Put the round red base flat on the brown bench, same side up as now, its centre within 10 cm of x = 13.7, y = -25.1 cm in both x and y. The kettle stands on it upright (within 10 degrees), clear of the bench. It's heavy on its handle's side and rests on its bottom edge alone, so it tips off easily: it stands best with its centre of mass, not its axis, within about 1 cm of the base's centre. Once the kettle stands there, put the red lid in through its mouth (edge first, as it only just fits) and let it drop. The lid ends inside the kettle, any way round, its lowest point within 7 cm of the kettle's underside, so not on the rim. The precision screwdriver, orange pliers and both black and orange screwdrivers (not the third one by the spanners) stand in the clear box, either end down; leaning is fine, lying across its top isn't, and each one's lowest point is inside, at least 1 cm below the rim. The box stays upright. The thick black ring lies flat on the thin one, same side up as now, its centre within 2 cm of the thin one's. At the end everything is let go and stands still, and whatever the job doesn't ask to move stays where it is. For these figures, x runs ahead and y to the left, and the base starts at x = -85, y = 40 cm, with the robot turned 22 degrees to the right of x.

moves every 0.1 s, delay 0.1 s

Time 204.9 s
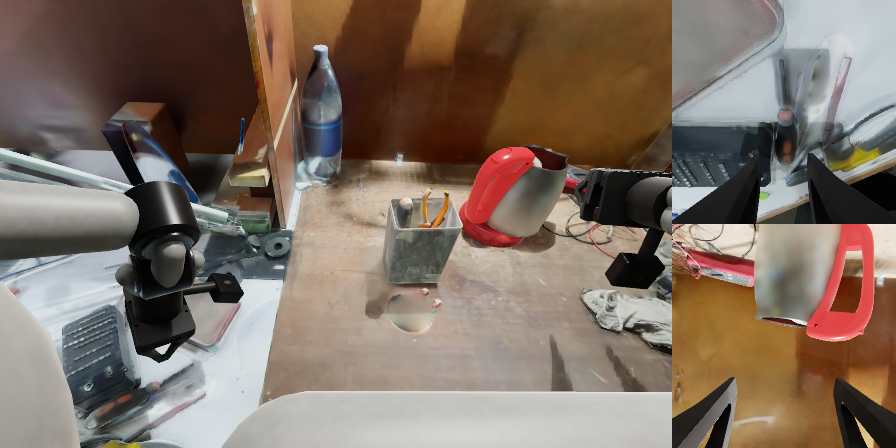C546 R596578344517554582402506517062e610504231 L435620301473595481557499418029e418516265

L497500500
hold
hold
hold
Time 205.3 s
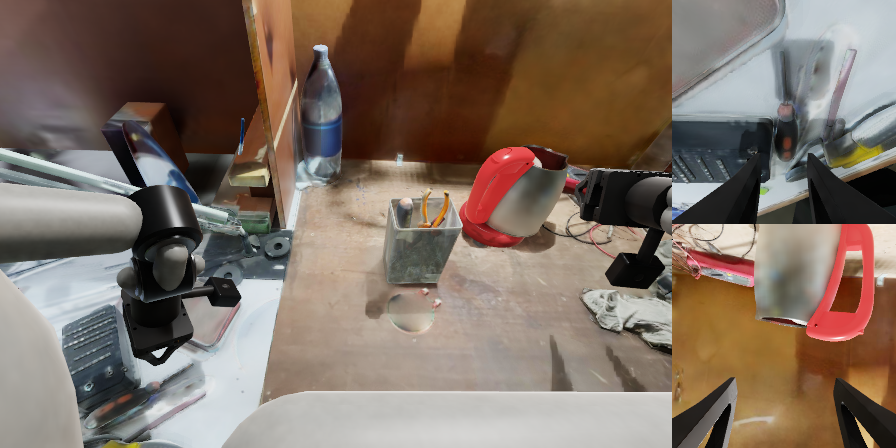C546 R596578344517554582402506517062e610504231 L434620300471594480557500418029e418517266

hold
hold
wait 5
L501506501
L502513501
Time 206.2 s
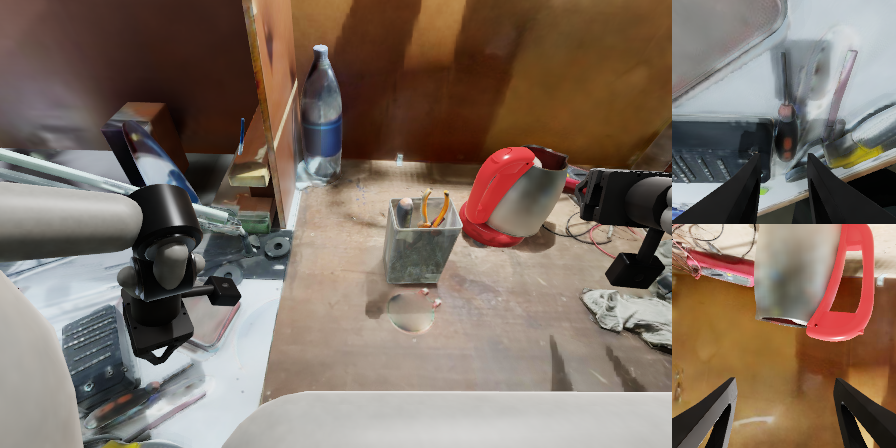C546 R596578344517554582402506517062e610504231 L433620301471594480557500418029e418517267

L505524500
L506529500
L506528500
L504515498
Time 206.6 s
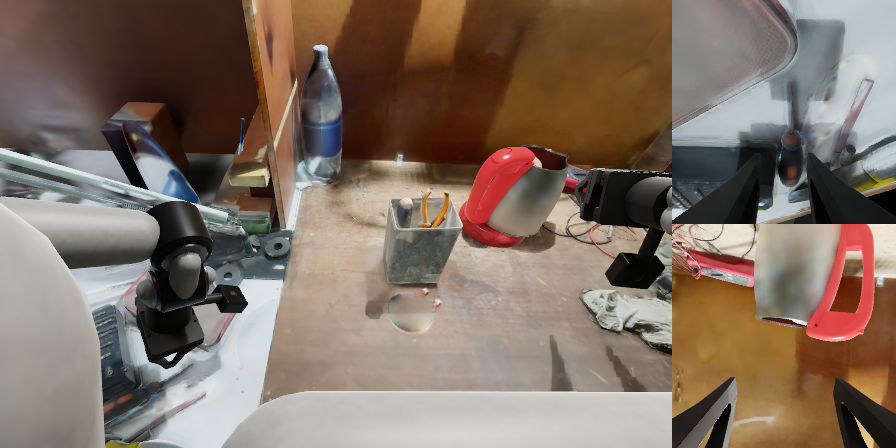C546 R596578344517554582402506517062e610504231 L434629302471594480557501418029e418523271

L503511499e503502506
L502512500e504502506
L501512500
L502509500
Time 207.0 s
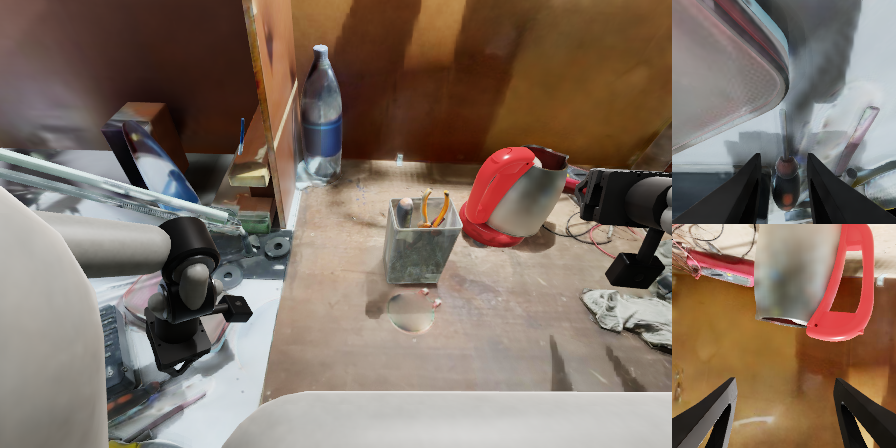C546 R596578344517554582402506517062e610504231 L435635302471594480557500418029e419527274

L501509498
L501508499
L501506500
L501505500
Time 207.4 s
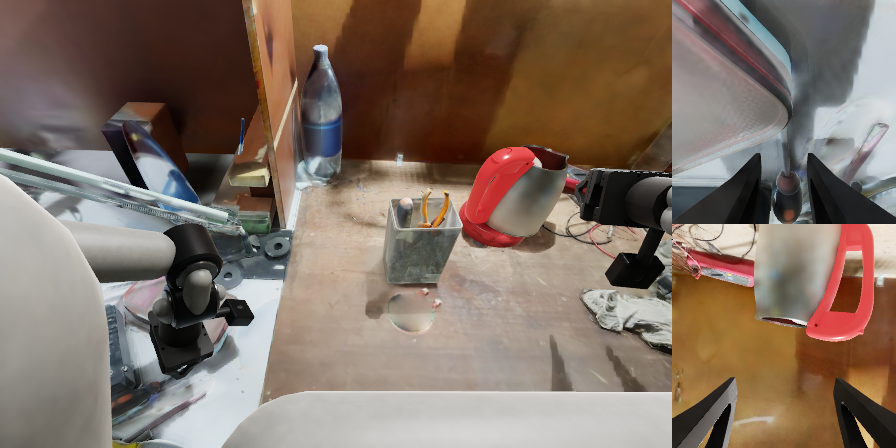C546 R596578344517554582402506517062e610504231 L435638301471593480557500418029e419529275

L501504500
L501504500
L501505500
L501504500500501499471
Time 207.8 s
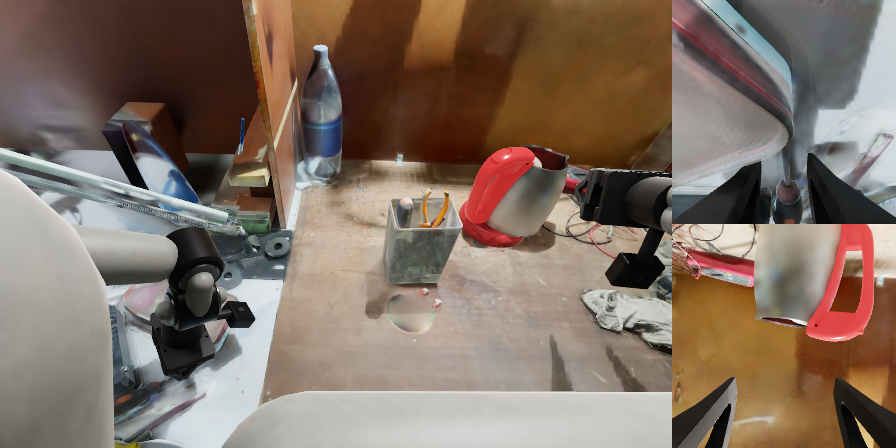C546 R596578344517554582402506517062e610504231 L435640302471594480557500418029e420530276

L501501499500501499471
L500500500500501499485
L500500497
L500498498
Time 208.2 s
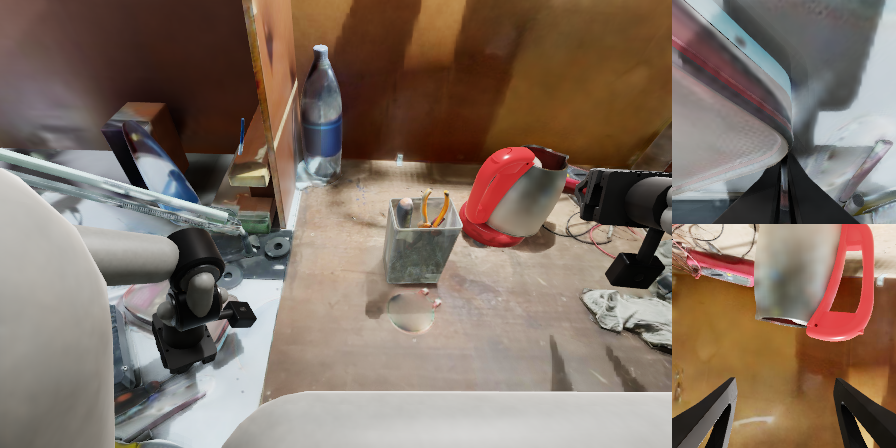C546 R596578344517554582402506517062e610504231 L436640302472594480557500418004e420530276

hold
hold
hold
hold
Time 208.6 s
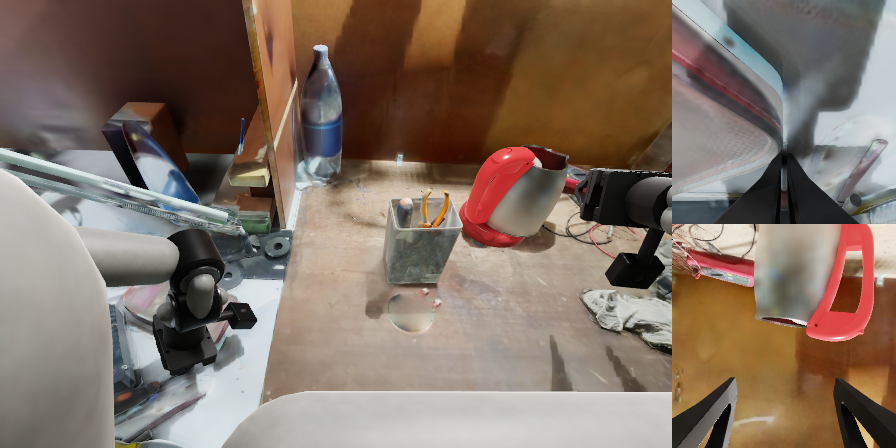C546 R596578344517554582402506517062e610504231 L436640301472594480557499418004e420530276

hold
hold
hold
hold
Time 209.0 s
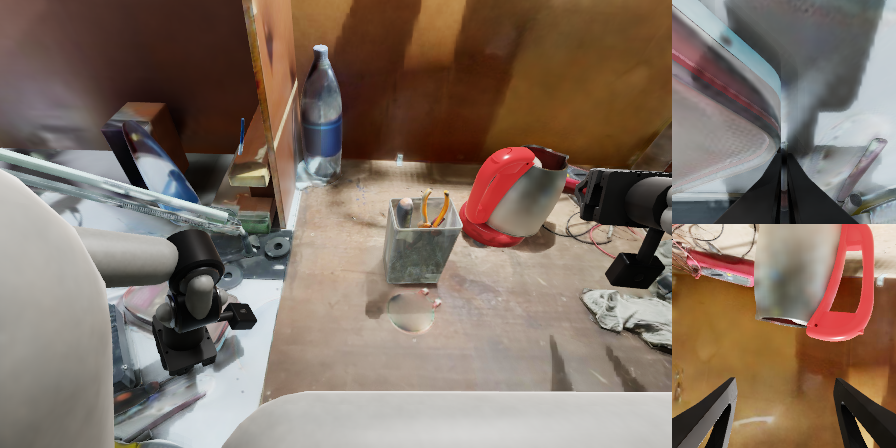C546 R596578344517554582402506517062e610504231 L436640301472594480557499418003e420530276

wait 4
L503493500
L506488499
L516474499501501497497
L525463499501502493497
L534459506502503487497
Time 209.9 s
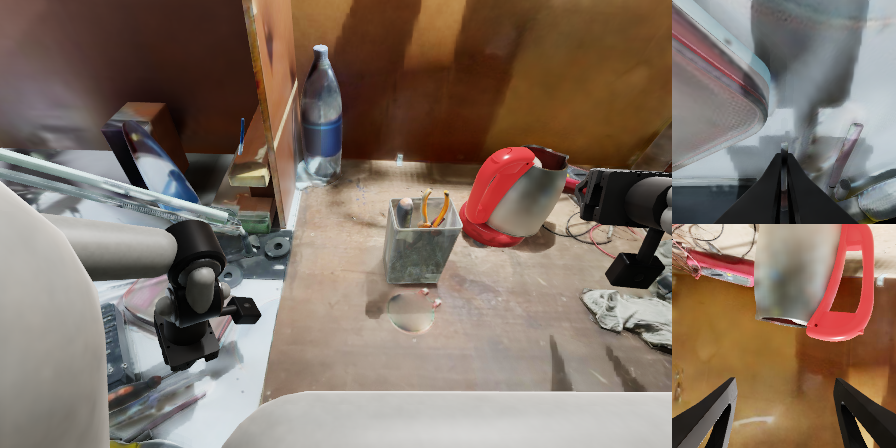C546 R596578344517554582402506517062e610504231 L440633302475595482555499416004e419526274

L537461511502504483497
L539463516503506482497
L539462517504506483497
L540462519504506482497
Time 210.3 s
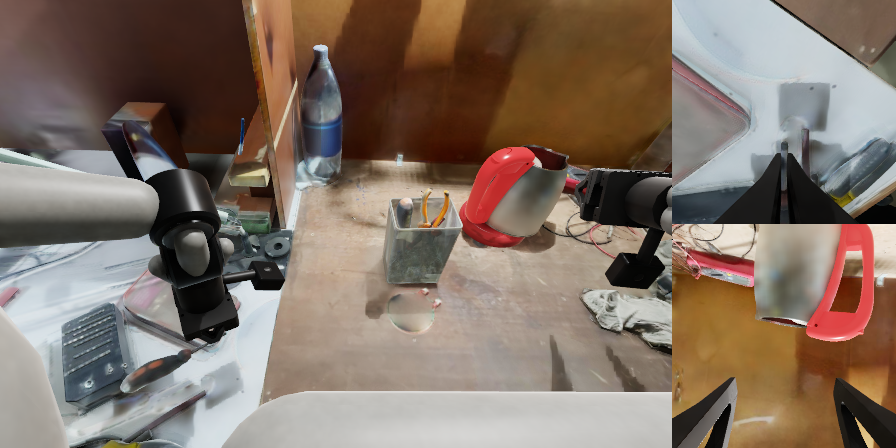C546 R596578344517554582402506517062e610504231 L455618306496599486548490413004e419515267

L540461522503506482497
L538461522503506483497
L538461521503506482497
L538462520503506481497
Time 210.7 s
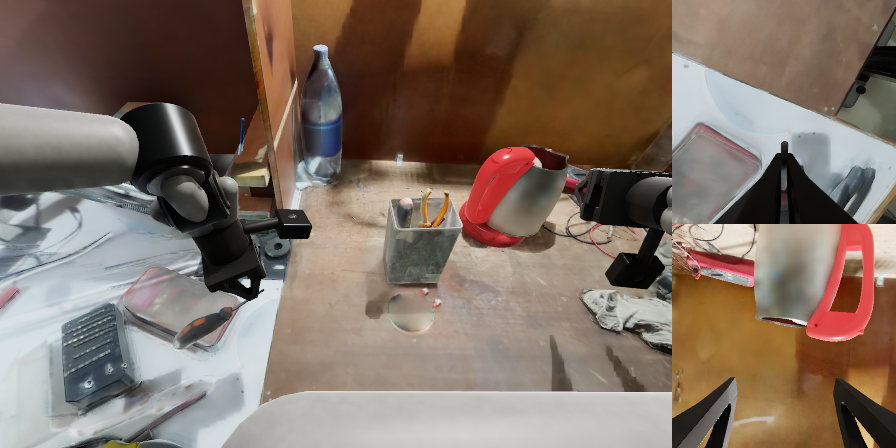C546 R596578344517554582402506517062e610504231 L471603316519598492536485408003e419509264

L536462521502506482497
L535461522502506482497
L536461524502506482497
L537462523502506481497
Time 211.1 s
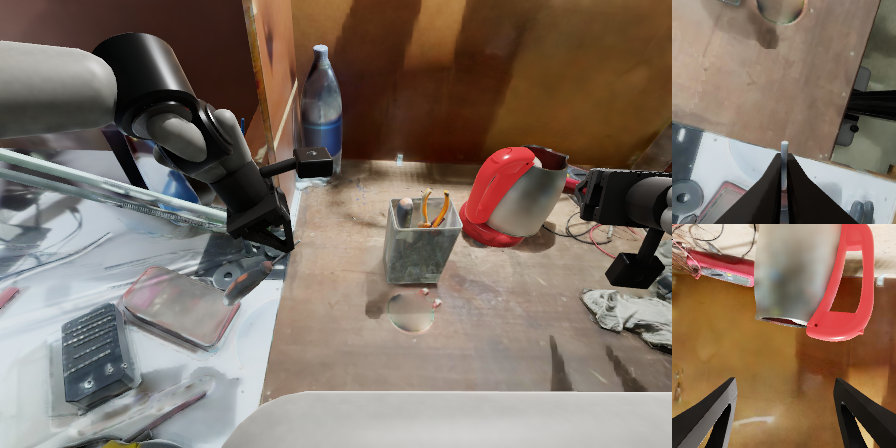C546 R596578344517554582402506517062e610504231 L485587326543590494524483404003e420507263

L537463522502507481497
L537464522501507481497
L538465523501507481497
L539465524501507481497
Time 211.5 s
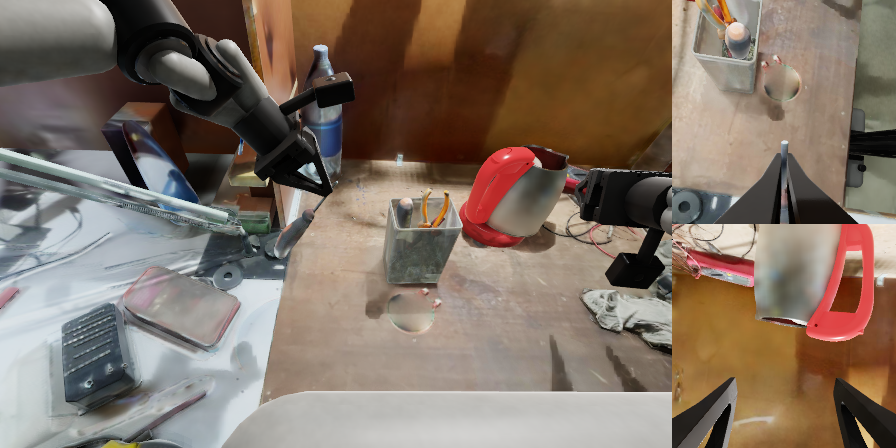C546 R596578344517554582402506517062e610504231 L499570337563577495511484402003e421508269

L540466523501507481497
L542468524501507481497
L543470524501508481497
L539477520501507483497
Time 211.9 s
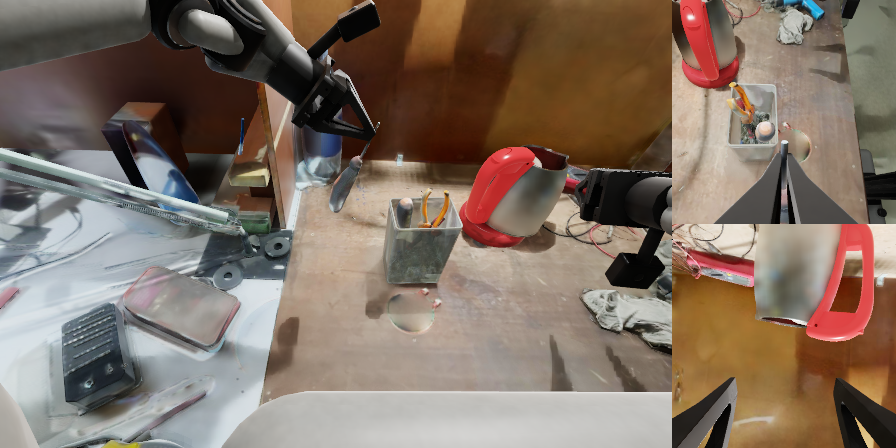C546 R596578344517554582402506517062e610504231 L513556349580560492498488401003e424512279

L535484515500506486497
L530488512499505488497
L523490509499503491497
L520497506499503492497
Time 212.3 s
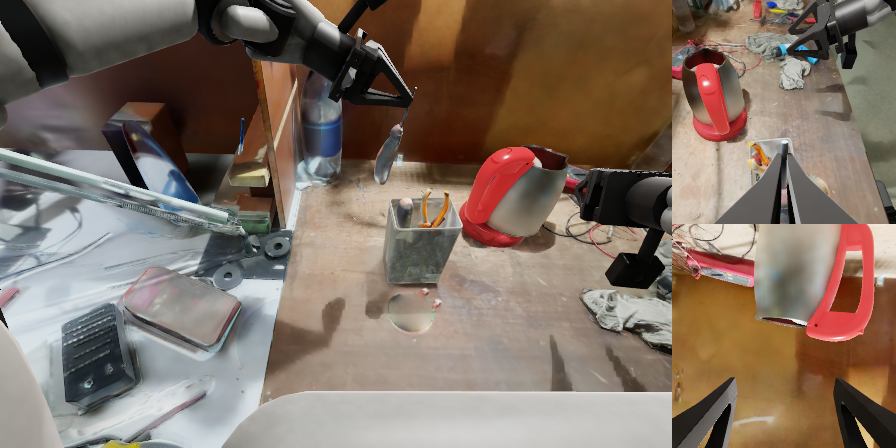C546 R596578344517554582402506517062e610504231 L525550356588546488490492401003e429519288

L518502506500503492497
L517505505499503493497
L514505503499503494497
L512502503500502495497e505516508
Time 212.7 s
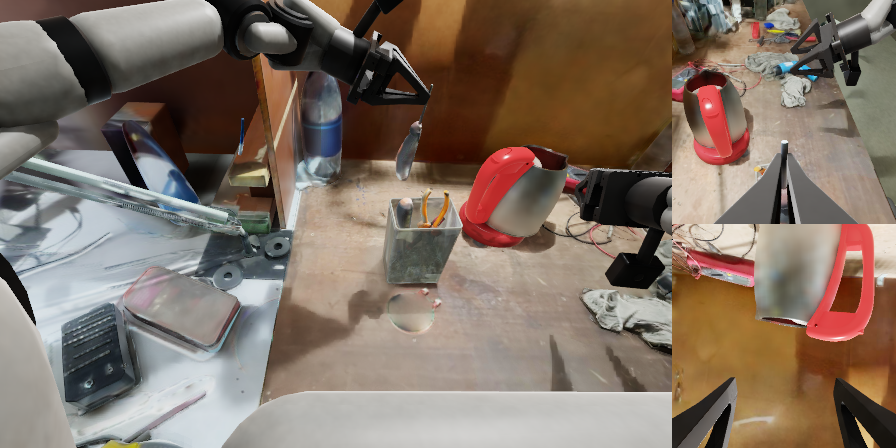C546 R596578344517554582402506517062e610504231 L531550359591538485487494401003e432524293

L509501502500502496497
L508503501499501496497
L508503500498502496497
L507502502499501497497
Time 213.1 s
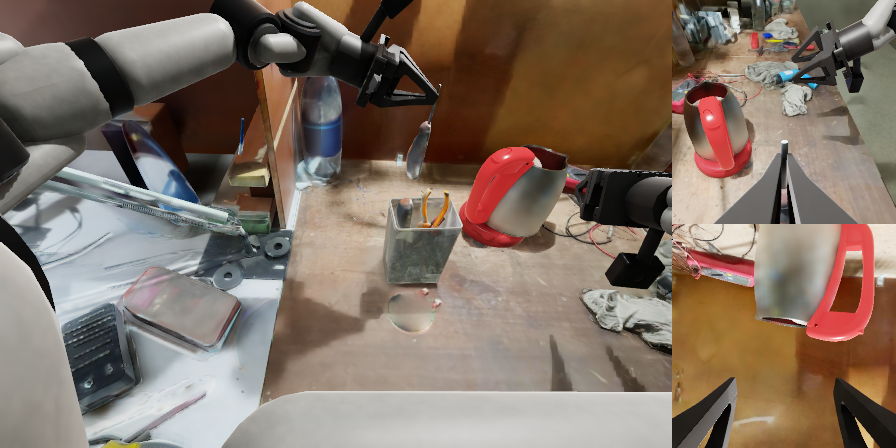C546 R596578344517554582402506517062e610504231 L534551360593534484485495401003e434528295

L506500502500501497497
L507499501500501497497
L505500501
L503500500
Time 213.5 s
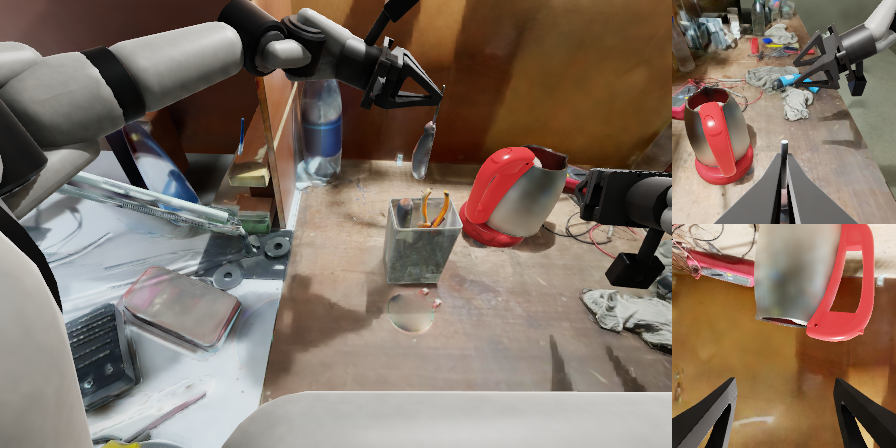C546 R596578344517554582402506517062e610504231 L535552361593532483484496401003e435530296

L502499499
hold
L502499499
L501499499
L501499499
hold
L501498500
L501498500
L501498500
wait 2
L499501499
L497504497498500500497
L494510496
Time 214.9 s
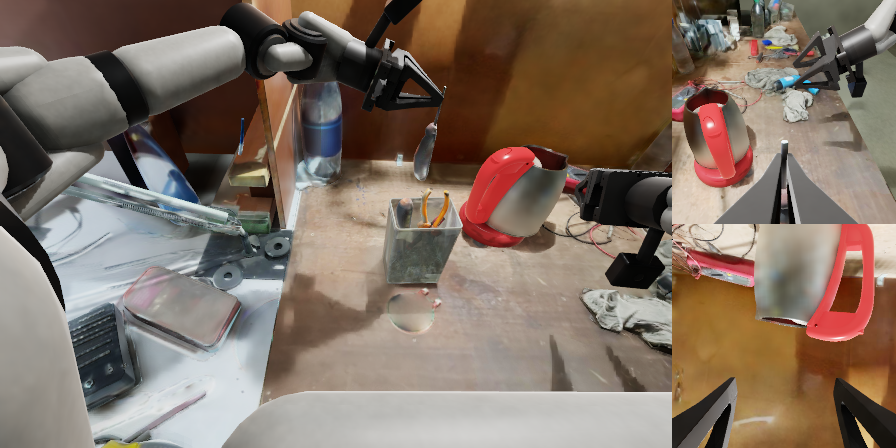C546 R596578344517554582402506517062e610504231 L536552361593531483483496401003e435531296

L492514495497500501497
L494512496497500501497
L497511497
L499510497
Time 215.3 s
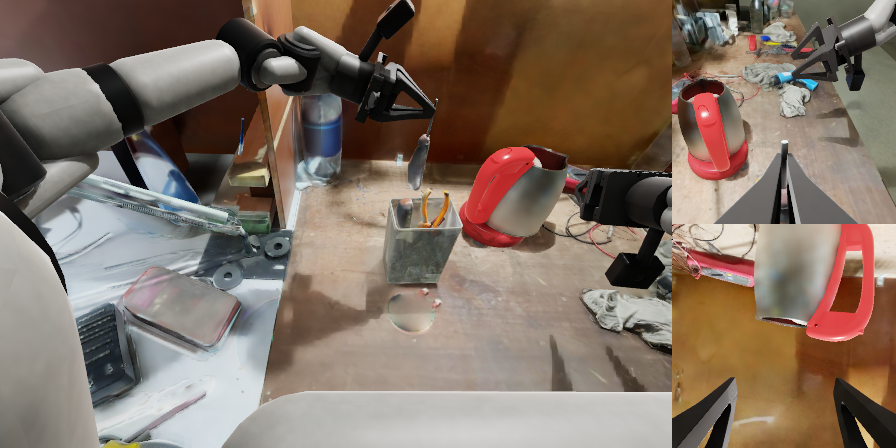C546 R596578344517554582402506517062e610504231 L534556360593532483484493402003e434532296

L499510498
L499508498
L499506499
L499506499
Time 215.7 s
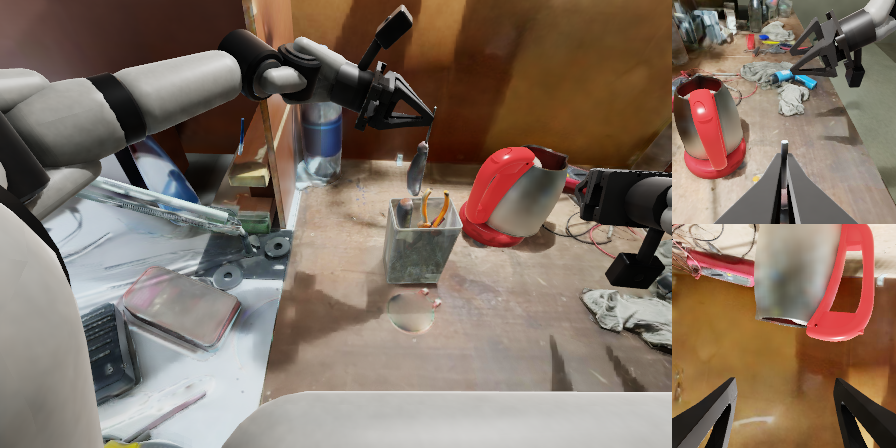C546 R596578344517554582402506517062e610504231 L534559359593531482484493402003e434533296

L499508499
L499508499
L499507499
L499507499
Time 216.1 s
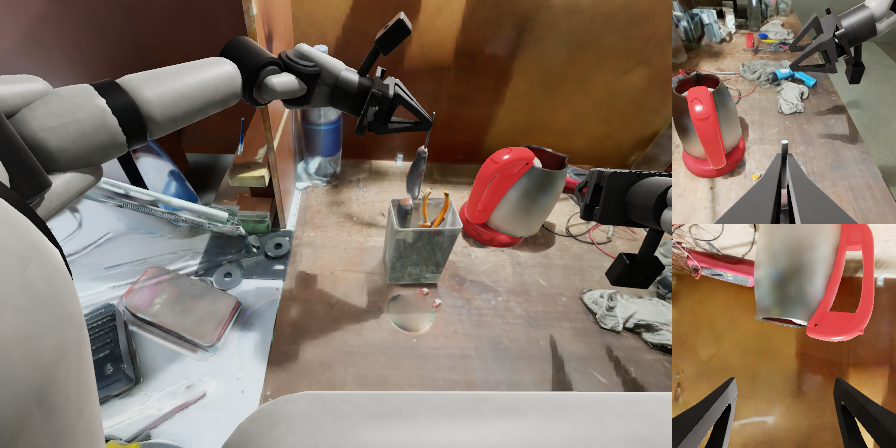C546 R596578344517554582402506517062e610504231 L534561359593531482483493402003e434534296

L500505500
L500503500
hold
hold
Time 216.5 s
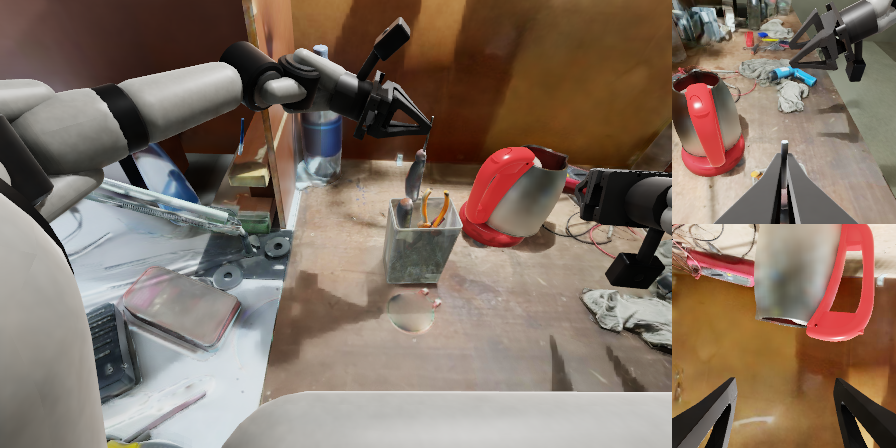C546 R596578344517554582402506517062e610504231 L533562359593531482483493402003e434535296

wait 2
L499506500
L498509500500500502497
L497518500
L498523500
L499527499
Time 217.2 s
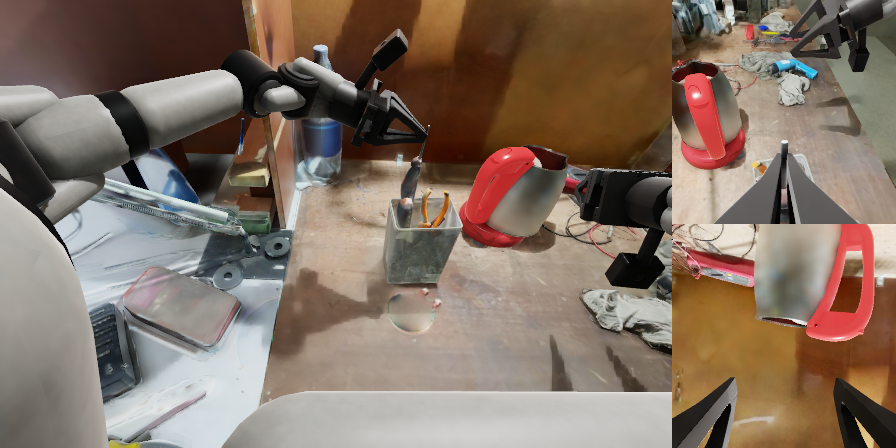C546 R596578344517554582402506517062e610504231 L532567359593533482483493402003e434536296

L500527498
L500524499
L501524499
L500525499
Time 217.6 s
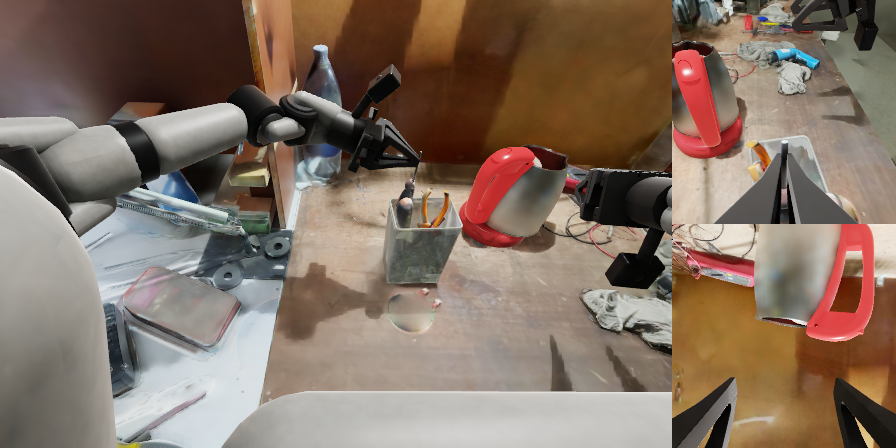C546 R596578344517554582402506517062e610504231 L532577359593533482483493402003e434541296

L500526499
L501515499
L501513499
L501513499
